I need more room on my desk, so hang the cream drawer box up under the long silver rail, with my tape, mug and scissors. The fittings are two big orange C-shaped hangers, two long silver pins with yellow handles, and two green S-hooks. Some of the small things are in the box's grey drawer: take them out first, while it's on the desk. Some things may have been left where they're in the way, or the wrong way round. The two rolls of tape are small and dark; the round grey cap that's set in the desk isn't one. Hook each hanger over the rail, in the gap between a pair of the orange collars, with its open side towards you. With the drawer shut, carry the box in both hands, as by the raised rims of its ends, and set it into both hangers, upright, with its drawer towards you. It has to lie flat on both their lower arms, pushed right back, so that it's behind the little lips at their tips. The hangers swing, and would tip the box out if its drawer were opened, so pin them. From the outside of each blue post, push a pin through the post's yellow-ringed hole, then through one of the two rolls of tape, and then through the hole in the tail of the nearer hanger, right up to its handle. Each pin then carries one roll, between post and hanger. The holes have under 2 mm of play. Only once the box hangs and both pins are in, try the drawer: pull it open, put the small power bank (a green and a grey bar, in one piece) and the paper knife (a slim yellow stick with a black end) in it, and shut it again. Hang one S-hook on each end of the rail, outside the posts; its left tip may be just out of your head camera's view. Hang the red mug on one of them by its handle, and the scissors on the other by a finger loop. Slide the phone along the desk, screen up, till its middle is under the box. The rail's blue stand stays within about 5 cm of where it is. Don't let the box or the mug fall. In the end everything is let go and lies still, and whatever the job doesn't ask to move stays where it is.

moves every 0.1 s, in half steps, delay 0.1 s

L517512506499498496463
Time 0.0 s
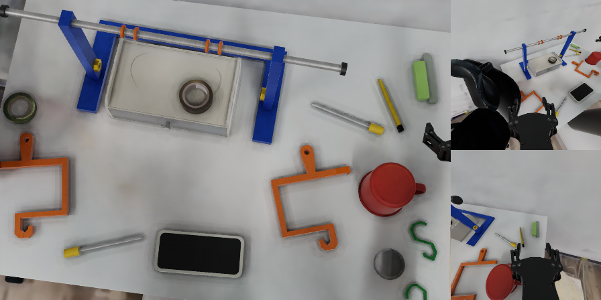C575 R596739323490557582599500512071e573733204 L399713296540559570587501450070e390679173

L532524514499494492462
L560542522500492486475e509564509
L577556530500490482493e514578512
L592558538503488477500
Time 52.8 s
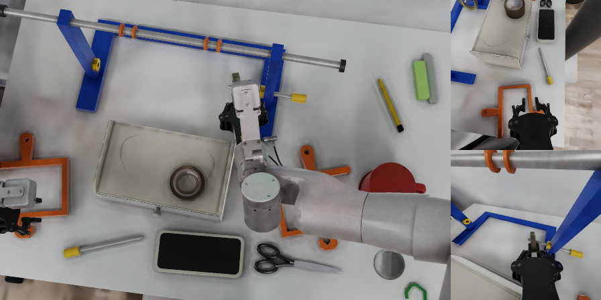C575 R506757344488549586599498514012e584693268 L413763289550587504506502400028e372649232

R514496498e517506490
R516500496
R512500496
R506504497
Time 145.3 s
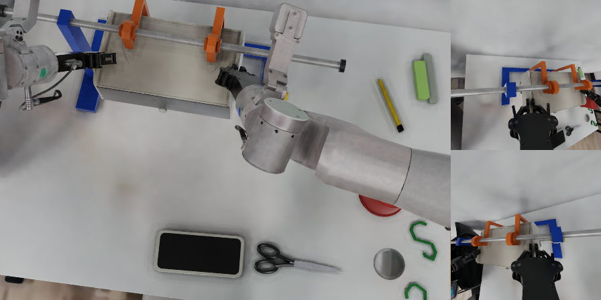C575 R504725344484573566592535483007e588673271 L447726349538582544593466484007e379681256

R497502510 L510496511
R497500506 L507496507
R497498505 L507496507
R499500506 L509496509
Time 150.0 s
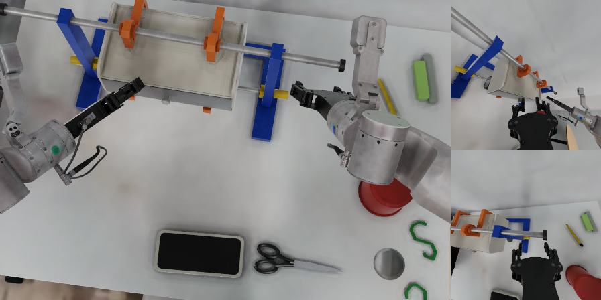C575 R541730336486579560598521494061e613674249 L464718332562537570554416496032e370667234

R634566520492498487500 L527584476504480453500
R634568522492498487500 L522588481502480457500
R633570528492498485500 L514574488502486469500
R627572531492498485500 L511564490500492482500e518578501
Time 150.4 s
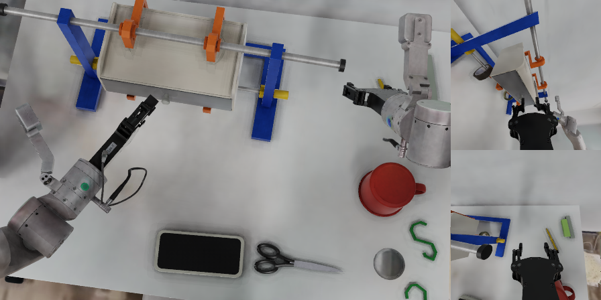C575 R565742341490582556599513499061e617675242 L469731329559511580523403496032e373680241

R622572534492498487500e494522503 L502532500501494492500e511548488
R616572536490498487500e488526514 L496516499
R595566533491500491500 L496504501
R581558533495500493500 L496500503
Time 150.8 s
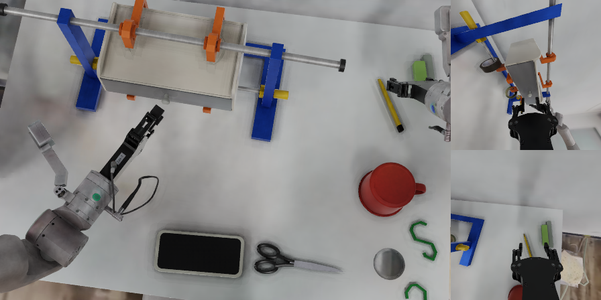C575 R588755350495585552600504503061e616678243 L471737328557507582516401497032e375689241

R560546526497500492500 L496500503
R547534520495500495500 L496500503
R524518511 L496500503e498506488
R517506504 L496500503e498506488
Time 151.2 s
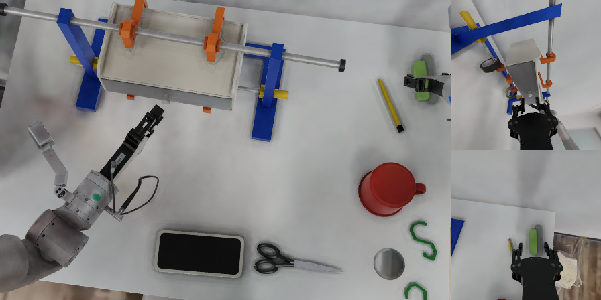C575 R597763355496586550600501505061e613680248 L470736328557507582516401497032e375689241

R508502499 L496506501
R508504499 L498506500
R508504497
R508502497
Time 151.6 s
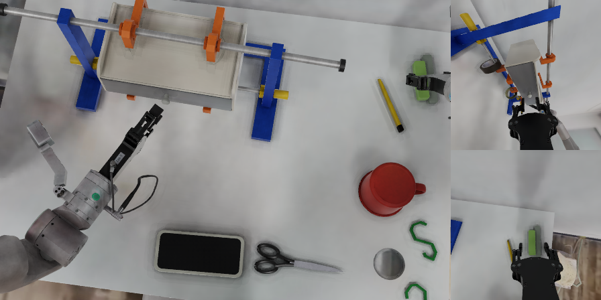C575 R598763355497587550600501505061e612680249 L470737328557507582517401497032e375690240

R510502497
R508502497
R508502497
R508502497
R508502497
R508502497
R506502497
R504502499
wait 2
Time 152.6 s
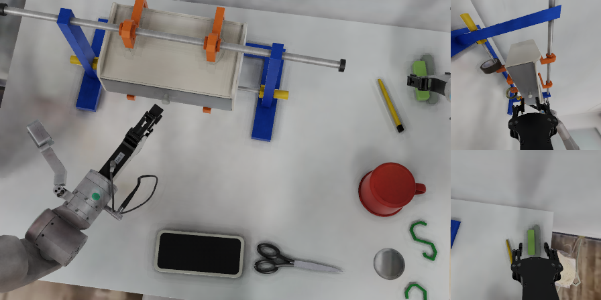C575 R599763355497587550600501504061e612680249 L470737328557507582517401497032e375691240

hold
L510500513
L520502528
L520496530
L515496524
L510496517e509528493
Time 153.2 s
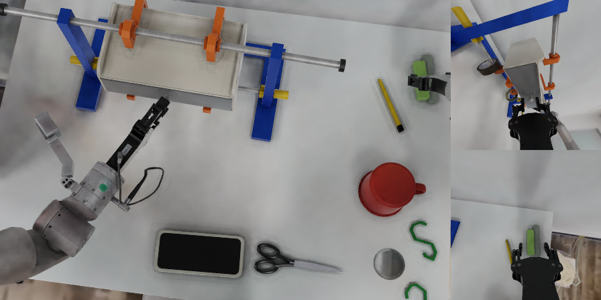C575 R599763355498587550600500504061e612680249 L473738332557508582517402497032e377694241

L510496513e509528489
L503502506500498500468
L500502502500498500468
L500500502500498500482
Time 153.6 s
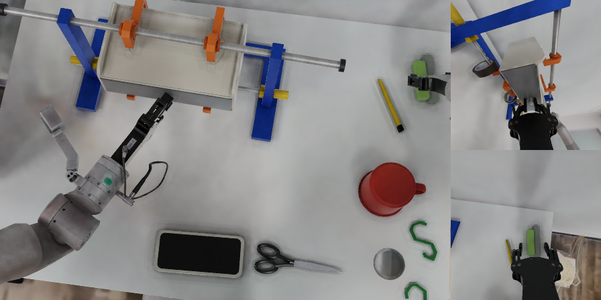C575 R599764355498587550600500504061e612680249 L475737334557507582518402497017e378698241

L500500500500498500487
L500500500500500500487
L500500500500500500487
hold
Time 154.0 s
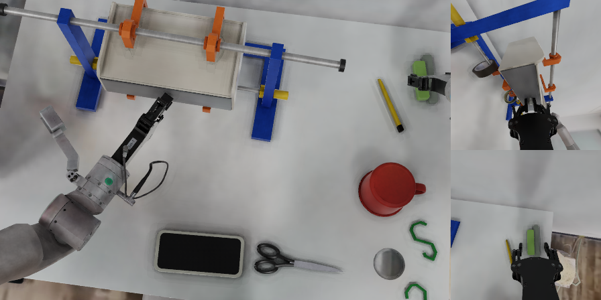C575 R599764355498587550600500504061e612680249 L475737335556507582518402496015e378698240

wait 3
L496500486
L494500475
L493500467
L495500464
L495502464e492496475
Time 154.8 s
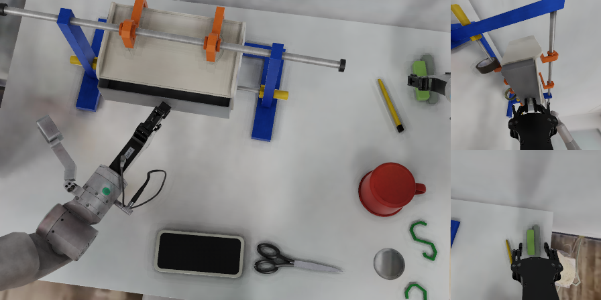C575 R599764355498587550600500504061e612680249 L474737330556507583518402497015e377696239

L495502464e492496471
L493502465
L493500465
L493500467
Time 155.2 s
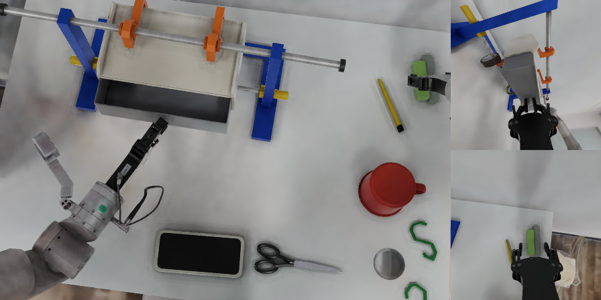C575 R599764355498587550600500504061e612680249 L472737323556507583518402496015e375694235

L495500464
L495502464
L495502464e493490479
L495500464e493490479
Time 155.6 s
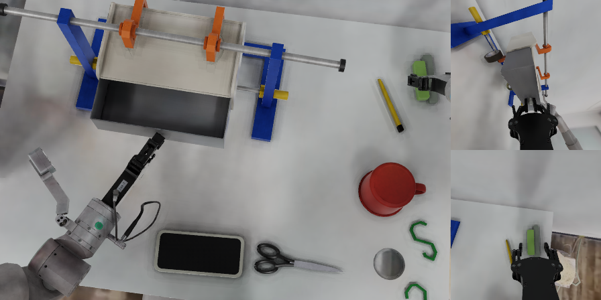C575 R599764355498587550600500504061e612680249 L471737316556507583518402496015e374691233

L493500465
L493502467
L494502469
L497500480498500500515
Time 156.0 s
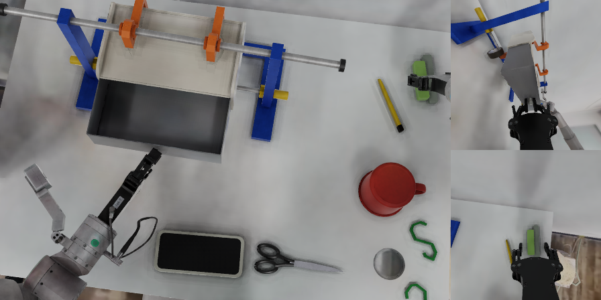C575 R599764355498587550600500504061e612680249 L470737309556507583518402496015e373688230

L499500492498500500515
L500500498500500500512
hold
hold
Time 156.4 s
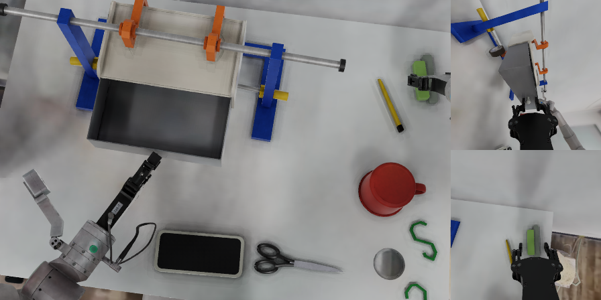C575 R599764355498587550600500504061e612680249 L470737308556508582518402497028e372687230

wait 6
R503514506 L500504486
R504526514 L500510470
R502534514 L501514464498500498480
R499536510 L503512463498500498480
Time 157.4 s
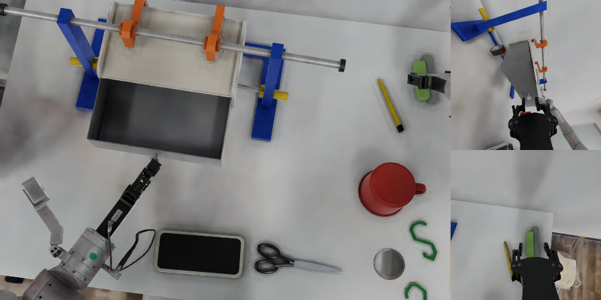C575 R600766357497587550600501504061e610681250 L470738304556507583518402496024e372687230

R499530506 L503508479498500500488
R499522504 L501504494
R498516502
R500514502
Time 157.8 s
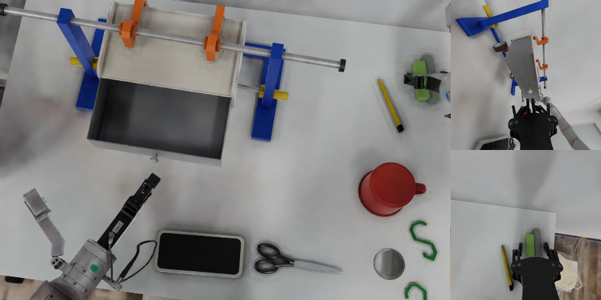C575 R599771359498587550600501504061e608683253 L470740300556507583517402497006e372688229

R500510500500500498460
R500504498500500498460
R498502498500500500460
R498502498500500500464
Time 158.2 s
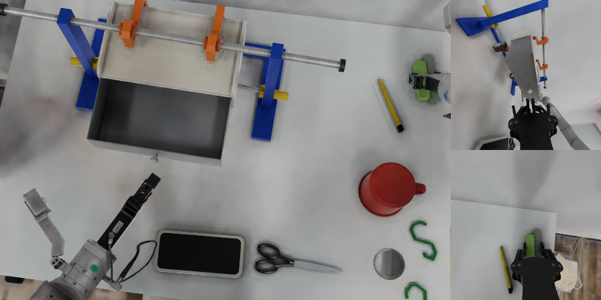C575 R599772359498587550600500504037e607684254 L470740300556507582517402497006e372688229

R500502498500500500464
R500502498500500500464
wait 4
R500480498
R500456498
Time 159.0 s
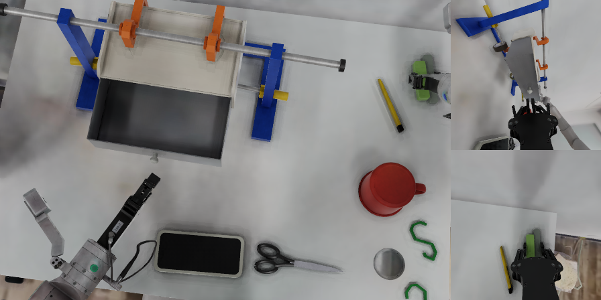C575 R599772359498587550600500504037e607683253 L470740300556508583517402497006e372688229

R494440499502498502490
R485438496504496501490
R464446477505490503490
R447452465505484505490
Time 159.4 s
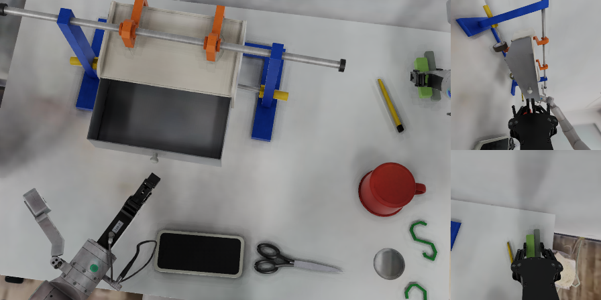C575 R596762356496587550600501507037e611680250 L470740300556508583517402497006e372688229

R428450449501480504490
R413442439501480504490
R401436439501478504490e521496465
R403438439497478505490e515498474
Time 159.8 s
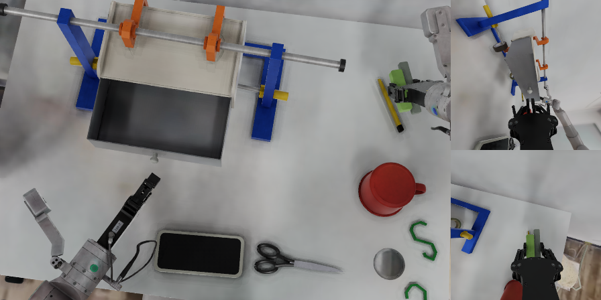C575 R580752345487586549598503520037e617676242 L470740300556508583517402497006e372688229

R399442439497480506490
R401440443499480504490
R396434452503478504490
R395434458506478503490
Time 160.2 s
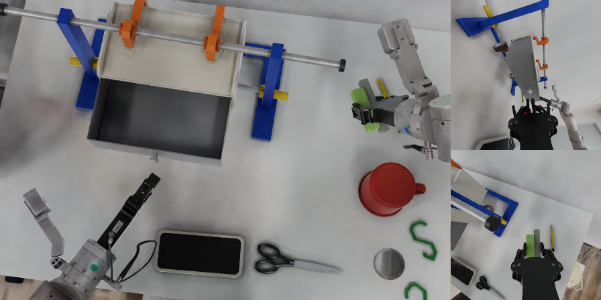C575 R559741333477587544594508534037e619675240 L470740300556508583517402497006e372688229

R390438463510478501490
R382438468512478500490
R376442477512476502490
R373446483512474502490
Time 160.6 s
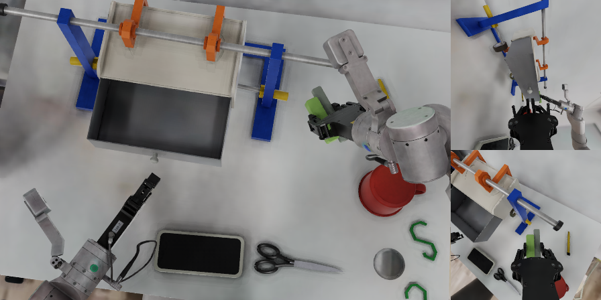C575 R537730325470584545588506548037e616674244 L470740300556508583517402497006e372688229

R372454491508476501490
R368458498506476499490
R380472508502476498490
R391486513497478496490
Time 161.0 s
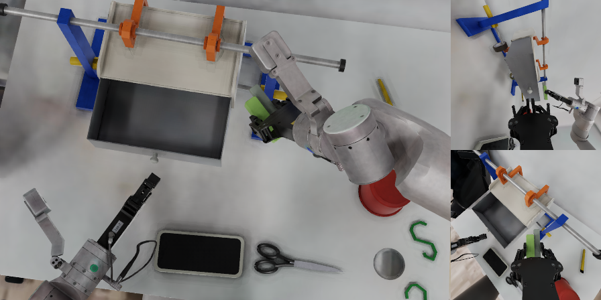C575 R512722323462582543578504562037e606673258 L470740300556508583517402497006e372688229

R407496511497482494490
R414502506497482494490e430472552
R419508497499482492490e434468546
R425508496501482490490
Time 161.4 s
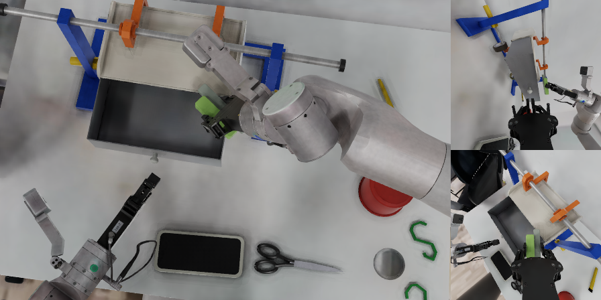C575 R494722324460585535569503572037e592670269 L470740300556508583517402497006e372688229

R436518493501484492490
R455526496501488496490
R477550497500494498490e479494509
R490570497e487502506
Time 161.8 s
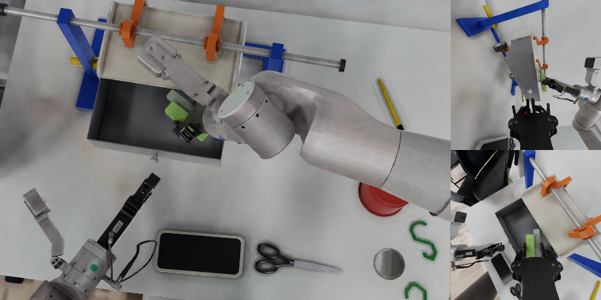C575 R482727323460586532562500578037e582669275 L470740300556508583517402497006e372688229

R503570504
R500564500
R500552498
R500540498
